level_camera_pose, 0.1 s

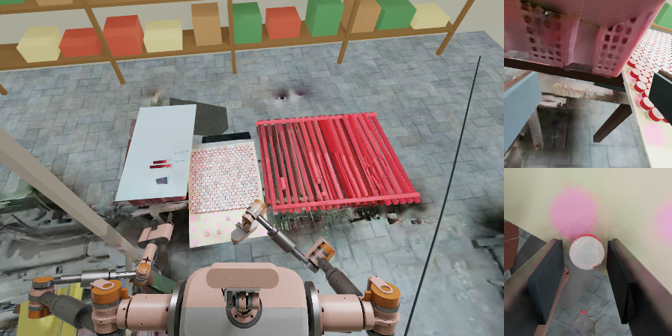R -45 1341 485, -9 99 10, 78 1 63, 29. L -437 1260 553, 0 37 93, 96 -27 11, 78. Camera 1359, 0 83 56, 100 0 0
R489835371491599510578501563029 L391815388500537593596473511078

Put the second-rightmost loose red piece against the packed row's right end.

R489835371491599510578501563012 L391814389500537593595472511078
